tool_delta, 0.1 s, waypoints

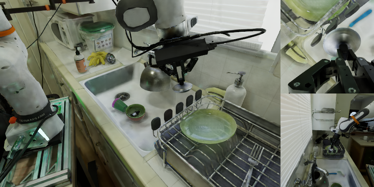R 134 299 506, 26 95 16, -96 25 9, 15. Camera 682, -3 58 81, 100 5 0

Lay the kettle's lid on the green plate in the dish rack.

R555455466496499505485
